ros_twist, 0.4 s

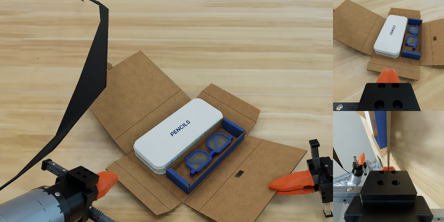R 207 -154 55, -5 94 -32, -27 -33 -91, 3. L 186 121 106, 73 -39 -56, -47 -88 0, 0. Camera -62 19 521, 69 4 -72, 4 -100 -1

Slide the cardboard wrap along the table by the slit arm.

right_twist: {linear: {x: -0.001, y: 0.001, z: 0.000}, angular: {x: 0.00, y: 0.00, z: 0.00}}
right_gripper: {position: 0.020}
left_twist: {linear: {x: 0.000, y: 0.000, z: 0.000}, angular: {x: 0.00, y: 0.00, z: 0.00}}
left_gripper: {position: 0.000}
